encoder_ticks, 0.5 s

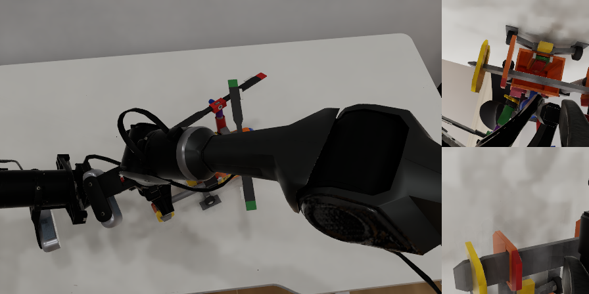R joints 56 144 -104 -24 37 -38, 336 111 106, 34 12 -93, 87 32 36, 13. L joints 10 137 -53 -89 59 -24, 330 175 103, 20 -85 -49, 91 35 -23, 11. Camera 19 24 718, 51 -6 -86, -11 -99 0
2685,3683,868,1776,2473,1616,13,2160,3610,1446,1039,2725,1779,11

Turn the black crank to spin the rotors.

2686,3683,867,1776,2475,1615,4,2160,3615,1445,1038,2725,1783,3
